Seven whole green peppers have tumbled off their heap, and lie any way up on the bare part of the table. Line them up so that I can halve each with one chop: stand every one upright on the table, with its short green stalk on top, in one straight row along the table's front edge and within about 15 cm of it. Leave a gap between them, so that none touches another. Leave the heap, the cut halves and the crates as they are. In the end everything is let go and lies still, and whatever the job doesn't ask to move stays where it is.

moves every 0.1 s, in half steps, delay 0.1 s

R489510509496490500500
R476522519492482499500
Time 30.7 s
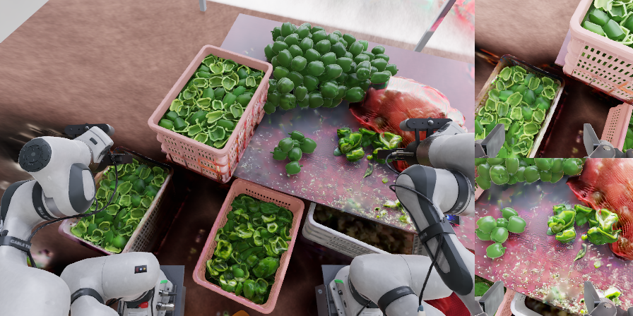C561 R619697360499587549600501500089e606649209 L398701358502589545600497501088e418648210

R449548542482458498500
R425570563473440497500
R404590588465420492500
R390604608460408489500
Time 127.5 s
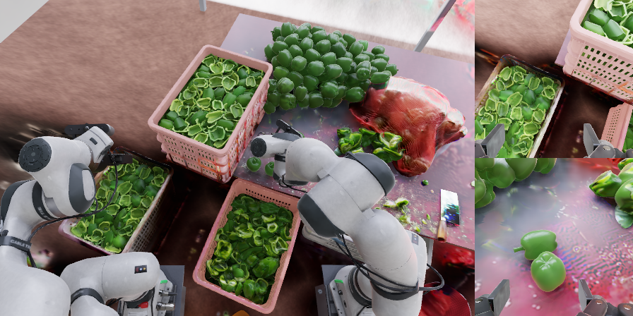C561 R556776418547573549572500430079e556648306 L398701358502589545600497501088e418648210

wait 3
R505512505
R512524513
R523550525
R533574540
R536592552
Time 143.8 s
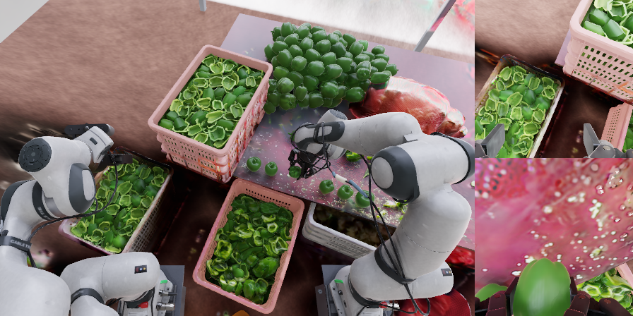C561 R558786384466591475555498416055e599639320 L398701358502589545600497501088e418648210

R448490500466518568490
R450486504471518564490
R452484506475516559490
R459480507483512546490
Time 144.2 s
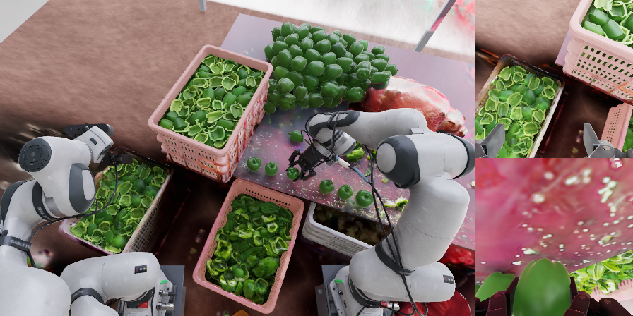C561 R554788382440573466546497411055e607647329 L398701358502589545600497501088e418648210

R465476508488508538490
R469472508495504527490
R472468505498502520490
R474466505500502516490
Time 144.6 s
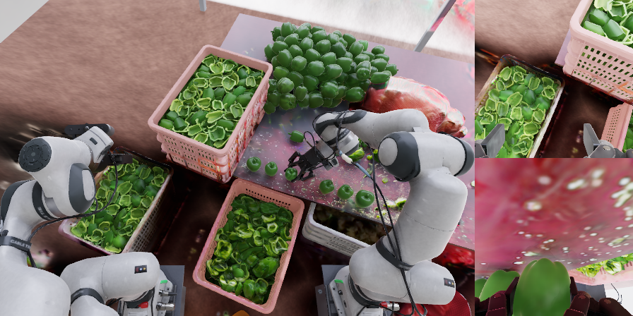C561 R552789383430562465543497410055e612653334 L398701358502589545600497501088e418648210

R478464503500502514490
R480466502499502512490
R488472501501500510490
R496480500501500506490
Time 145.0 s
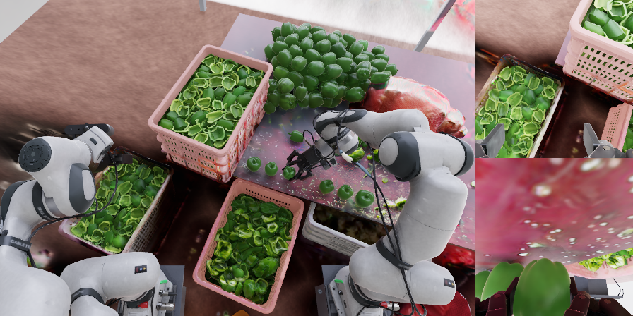C561 R549787383427559465542498409055e613653334 L398701358502589545600497501088e418648210

R500488498
R502492498
R502496496
R500498496
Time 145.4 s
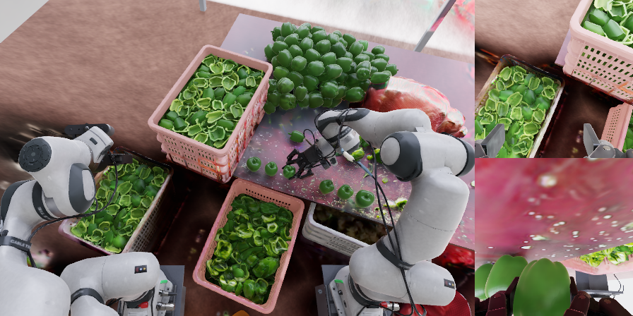C561 R549785384425557465542500409055e613653334 L398701358502589545600497501088e418648210

R500498496
R501500494
R501502494
R501502494
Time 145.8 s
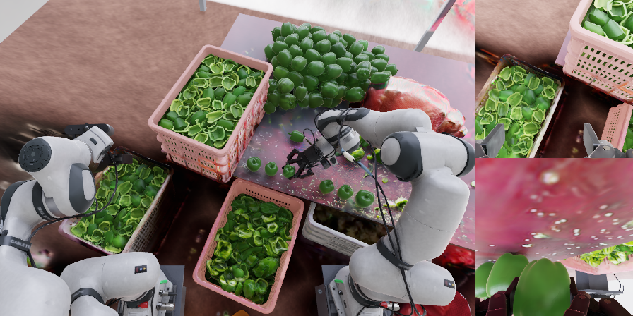C561 R549785384426557465543500409055e613653334 L398701358502589545600497501088e418648210

R502502496
hold
hold
hold
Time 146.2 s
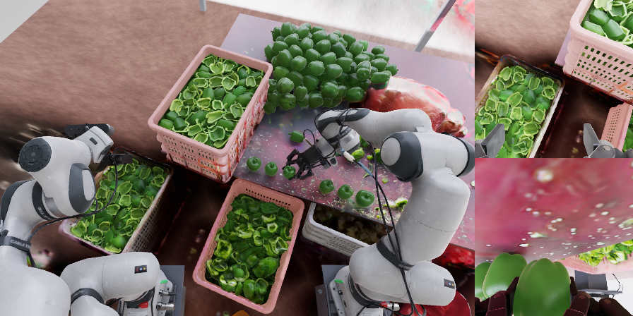C561 R549785383426557465543500410055e613652334 L398701358502589545600497501088e418648210

hold
R500510502500500500490
R498516500500500502490
R498528498501500506490
R496538498501500510490
R496544500501502510490
R496546504501502508490
R499540508
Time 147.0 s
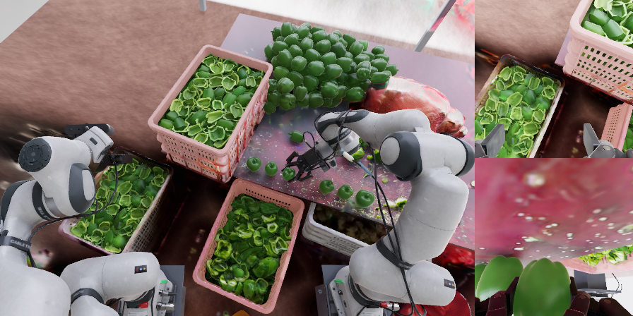C561 R548788381424555464543500410055e614654335 L398701358502589545600497501088e418648210

R499530512
R498522516
R498516518
R498516520
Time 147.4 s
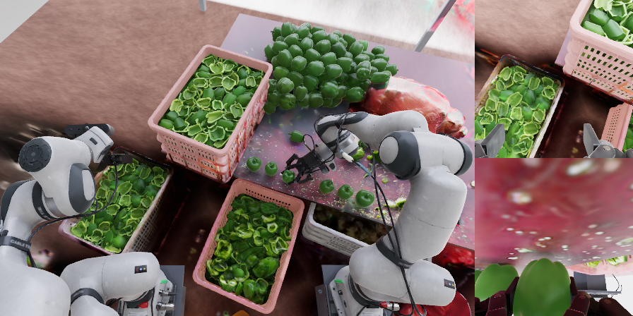C561 R549790380424554464543500410055e614656336 L398701358502589545600497501088e418648210

R498516518
R498516518502500504533
R498516514500500504533
R499512510500500502533
R499508506500500502525
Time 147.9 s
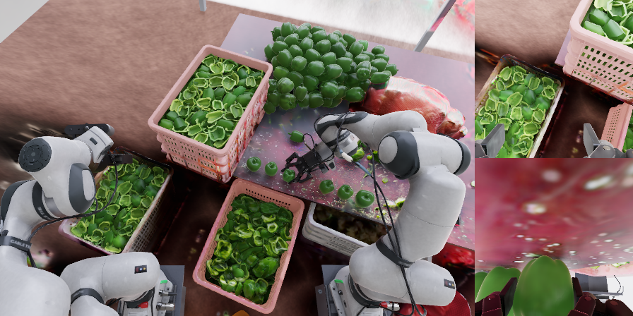C561 R548791382423554465542501409068e614657337 L398701358502589545600497501088e418648210

R506492503500500500516
R513478505500500500506
R527454509
R539434509
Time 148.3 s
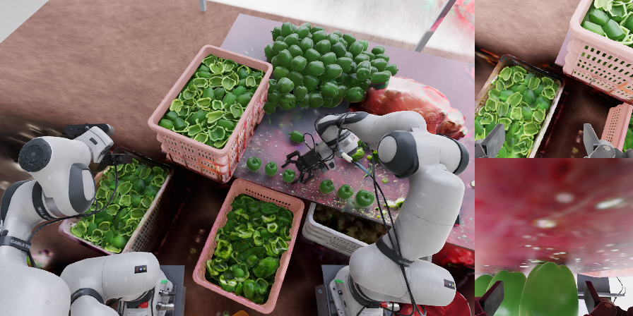C561 R549791385423554466541503409089e616658337 L398701358502589545600497501088e418648210

R547422508
R551418506498494496500
R545434509499480488500
R538450512502464482500
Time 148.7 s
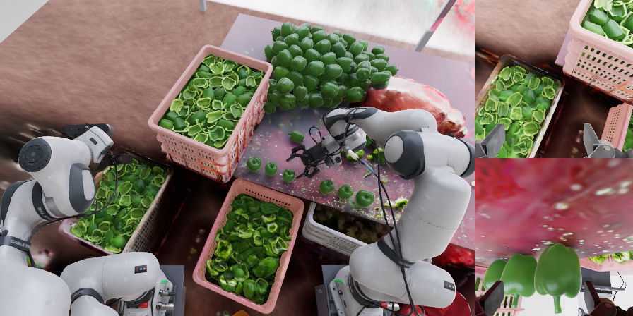C561 R554783388421552467541505409089e617656335 L398701358502589545600497501088e418648210

R528466529509440471500
R521478544516422464500
R518488564526406461500
R515496579532396460500
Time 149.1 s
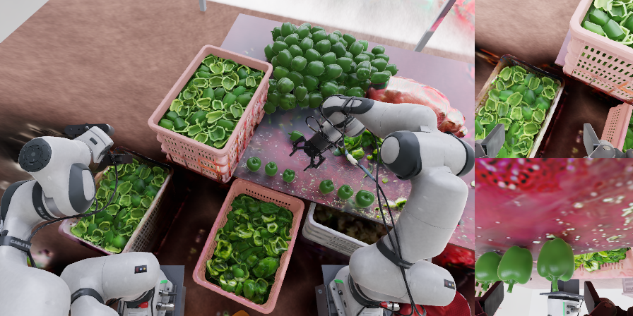C561 R559777394444565449571507430089e612657337 L398701358502589545600497501088e418648210

R521504588538392465500
R525506594543388471500
R532504597546388478486
R534500599546388484486
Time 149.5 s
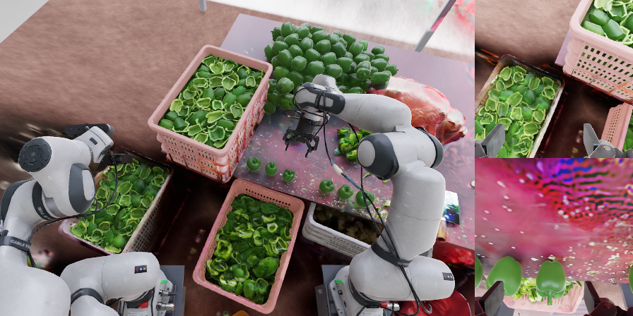C561 R560777405480582446596505472087e602662341 L398701358502589545600497501088e418648210

R534494599548388494490
R532490601548388500500
R530488599550386510500
R529482593548386514500
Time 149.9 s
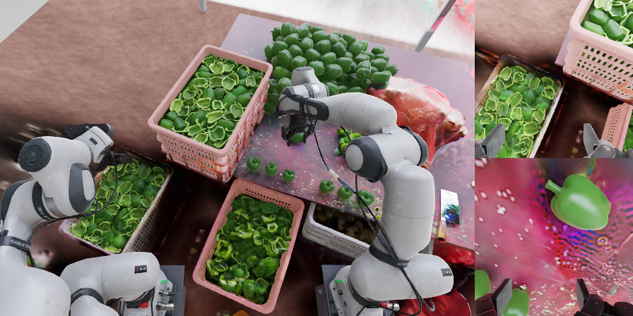C561 R563778420507593465596504529075e596663341 L398701358502589545600497501088e418648210

R528478579543390521500
R526474565537394524500
R524474546529412521500
R520476532522426518500
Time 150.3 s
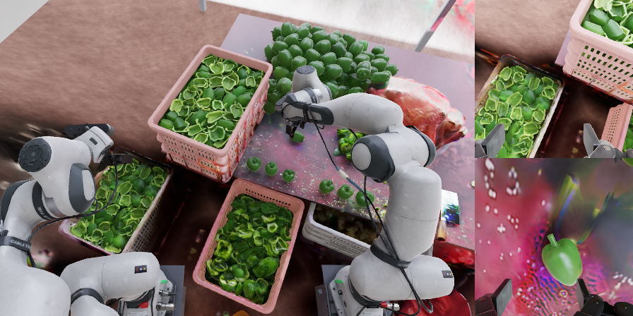C561 R566777435506599490567503574075e599660340 L398701358502589545600497501088e418648210

R512480515515450510500
R504482502511466505500
R499484492508480501500
R497484488506488497500
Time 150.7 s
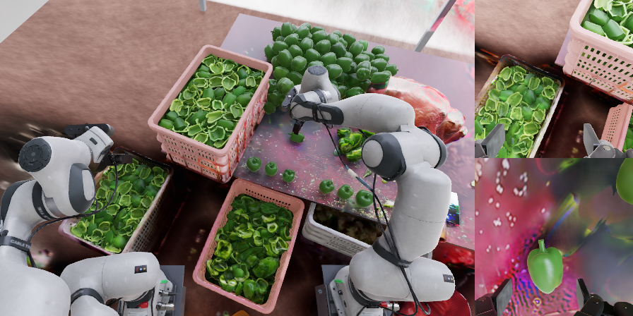C561 R568777440499600498547503588075e604659339 L398701358502589545600497501088e418648210

R499484488505492495500e490474483
R501482488504492496500
R503484488504494496500
R505488491
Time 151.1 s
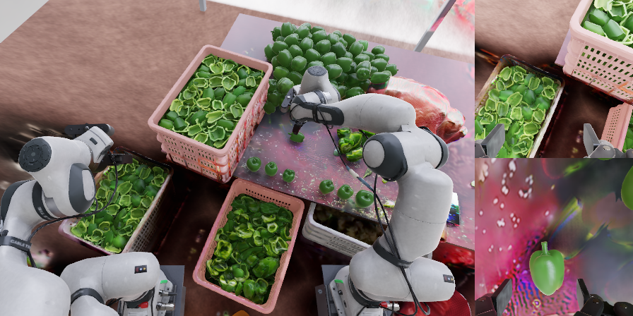C561 R567776439499600499545502590075e604658338 L398701358502589545600497501088e418648210

R505494495
R506500499
R502504502
R500506504
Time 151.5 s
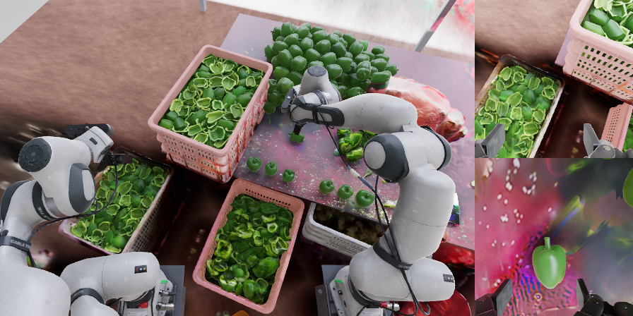C561 R568774438501600500543500590075e603655336 L398701358502589545600497501088e418648210

R498504504
R496504504
R495502505
R494502503
R495502505
R496502504
R496502504
R496502504
R496502504
R496502504
R496502502
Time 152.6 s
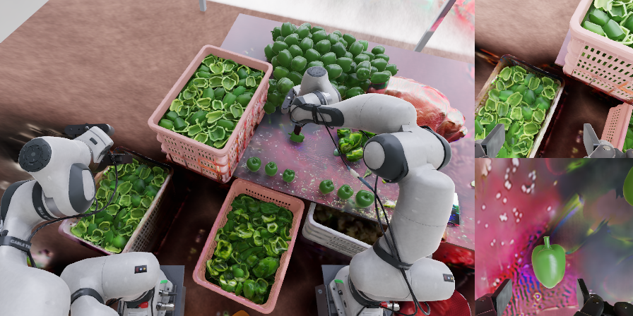C561 R568774438501600500543500590075e603655336 L398701358502589545600497501088e418648210

R496502502
hold
hold
hold
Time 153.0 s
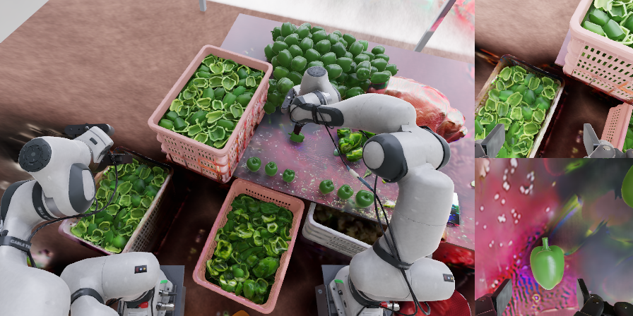C561 R568775439501600500544500590075e603656337 L398701358502589545600497501088e418648210

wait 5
R502514498500496500500
R502530498500492500500
R502558498500486500500
R502582502500482500500
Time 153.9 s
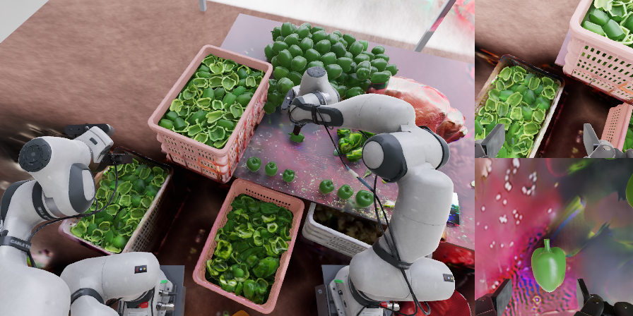C561 R567776438500600499542501591075e603657338 L398701358502589545600497501088e418648210

R504596504502484500500
R509600509504488498500
R512582513504492498500
R510564515504494496500
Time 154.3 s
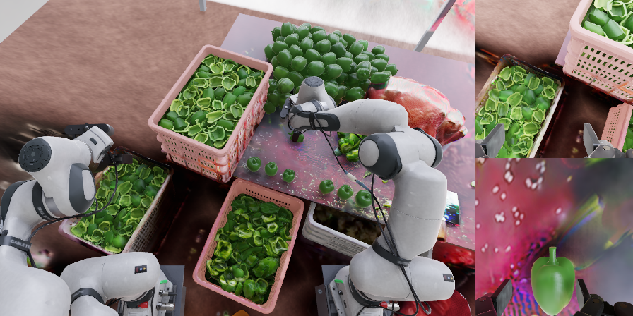C561 R567791437498600498536503593075e603663341 L398701358502589545600497501088e418648210

R510538515505496495500
R508518515505498495500
R508506513505498495500
R508500513505498493500
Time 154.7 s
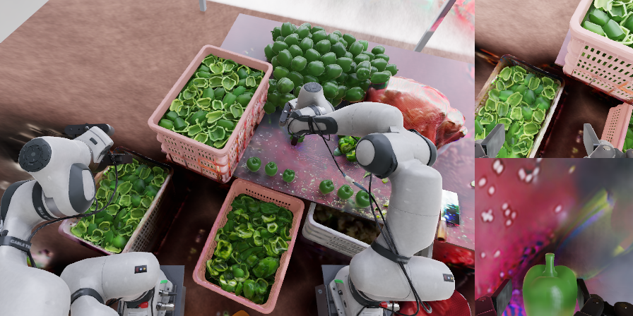C561 R567796437498600497535503594075e604667343 L398701358502589545600497501088e418648210

R509500511505498493500
R509502509505498493500
R509504507504498496460
R506504503502500498460
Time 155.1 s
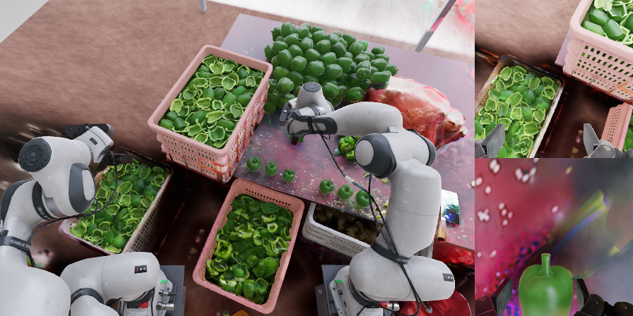C561 R567795438499600499534501594073e603667343 L398701358502589545600497501088e418648210

R504502502502502498460
R502502500502502500460
R500502500500502500460
R500502500500502500460
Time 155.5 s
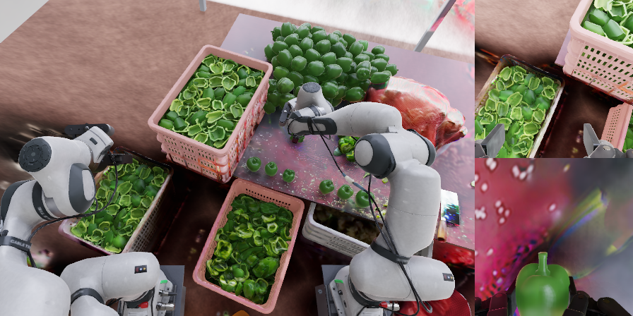C561 R568796439500600500534500594053e603667343 L398701358502589545600497501088e418648210

R500492498500500500460
R500480498
R507460495500496500490
R515438494500490500490
R546432482498472502490
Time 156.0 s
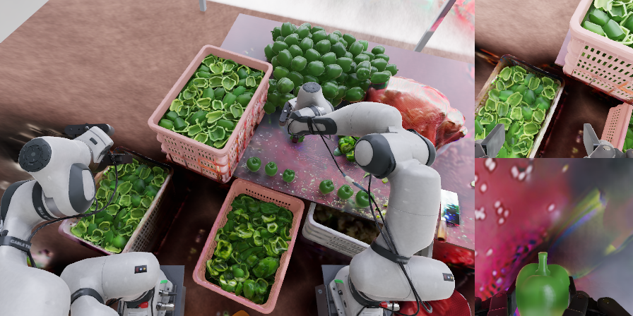C561 R568795439500600500534500594053e603666343 L398701358502589545600497501088e418648210

R577430467496456502490
R606452445494440503490
R623472433492430503490
R611496431492434503490
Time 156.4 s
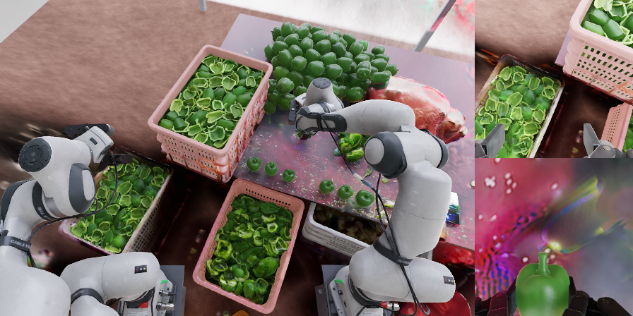C561 R578789439500600501515499599053e609662341 L398701358502589545600497501088e418648210

R591514437495440505490
R553522451496456504490
R522524463498468504490
R497516476498480504490
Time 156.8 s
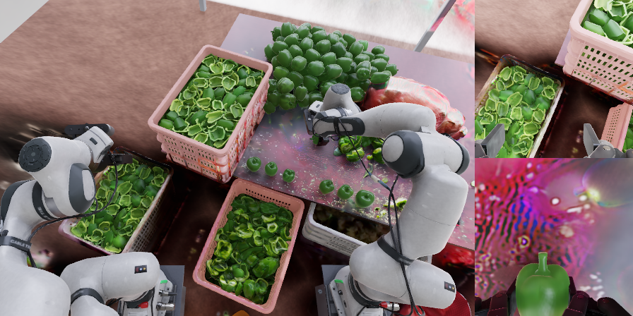C561 R595794432500600498489502599053e618660338 L398701358502589545600497501088e418648210

R486512486498486504490
R487504491498490504490
R489500493500492504490
R489500493500494504490
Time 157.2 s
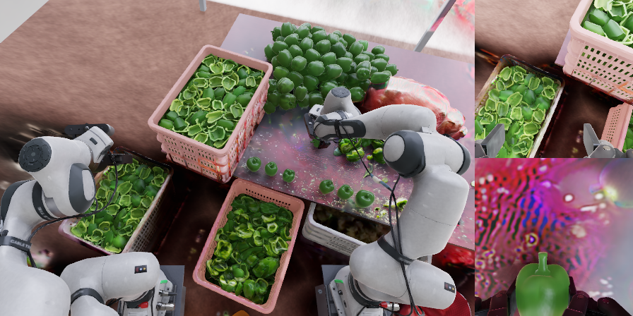C561 R595795431500600497486502599053e619660338 L398701358502589545600497501088e418648210

R489500493500494504490
R489500493498494504490
R489500493498494504490
R489500493498496504536
R489502493498498504536
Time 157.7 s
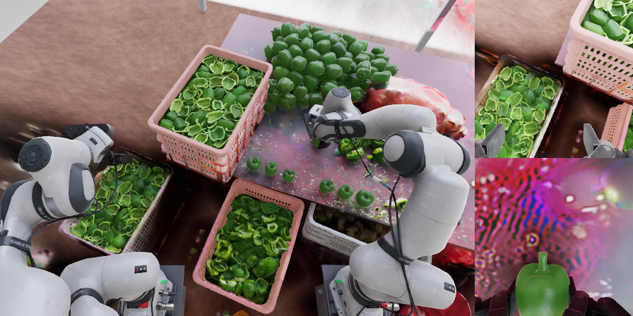C561 R594795431500600498484502599053e619660338 L398701358502589545600497501088e418648210

R493502495498498504536
R500500498500500502527
R506482501500500502518
R506466501500502500509
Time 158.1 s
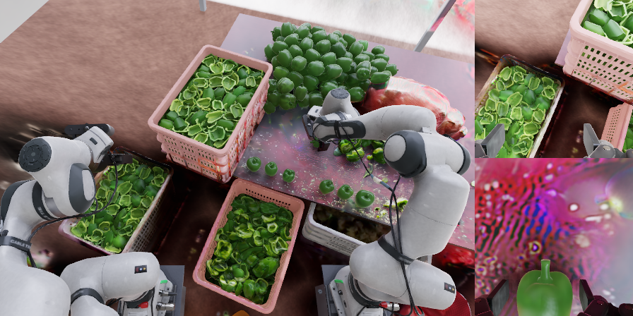C561 R593796430498600497482502598089e619660338 L398701358502589545600497501088e418648210

R504438502
R504412500
R504396496
R507388489
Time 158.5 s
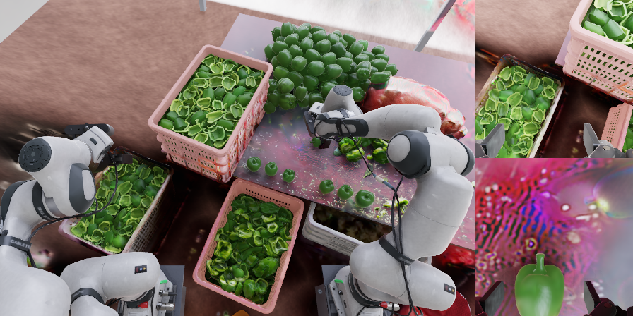C561 R592791432497600499483500598089e620658337 L398701358502589545600497501088e418648210

R508408485498500480488
R510428481500500468488e438446467
R508456479505502441491
R510470481513504420500
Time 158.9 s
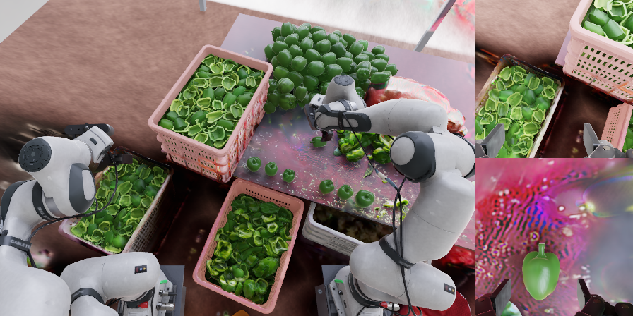C561 R593779433503600500481501598076e616652333 L398701358502589545600497501088e418648210

R508474485517504403500
R509472489522504397500
R514468498523506405500
R518466512524506415500
